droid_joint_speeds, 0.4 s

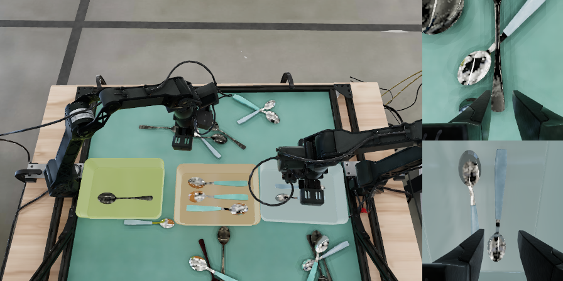R joints -2 73 48 -65 0 3, 2 -273 93, 0 0 -100, 100 -7 0, 28. L joints 25 126 99 -63 -1 31, 183 83 54, 1 -1 -100, -99 10 -1, 18. Camera -290 -16 1016, 42 2 -91, 0 -100 -2

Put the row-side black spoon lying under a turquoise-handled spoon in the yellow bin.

[0.00, 0.00, 0.00, 0.00, 0.00, 0.00, 0.64, 0.00, 0.04, -0.08, 0.12, 0.00, 0.00, 0.78]
